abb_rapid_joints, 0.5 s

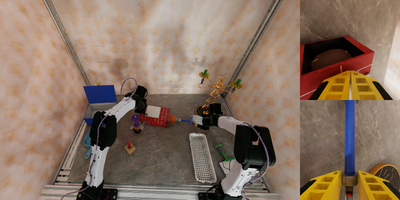R joints -4 106 64 -19 -20 -84, 429 -276 62, 48 31 -82, 88 -15 46, 22. L joints -18 129 111 -43 -1 -100, 515 100 100, 45 -17 -87, 86 -16 48, 0. Camera -86 24 823, 69 3 -72, 4 -100 -1
T_ROB_R: MoveAbsJ [-3.8,105.6,63.7,-18.7,-20.1,-83.9], vmax, fine, tool0;
T_ROB_R: g_MoveTo 21.9;
T_ROB_L: MoveAbsJ [-18.2,129.3,110.8,-42.7,-0.8,-99.8], vmax, fine, tool0;
T_ROB_L: g_MoveTo 0.0;

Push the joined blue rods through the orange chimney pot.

T_ROB_R: MoveAbsJ [-0.4,106.8,63.9,-16.1,-19.6,-80.8], vmax, fine, tool0;
T_ROB_R: g_MoveTo 8.0;
T_ROB_L: MoveAbsJ [-18.4,131.8,110.6,-45.0,-0.6,-100.1], vmax, fine, tool0;
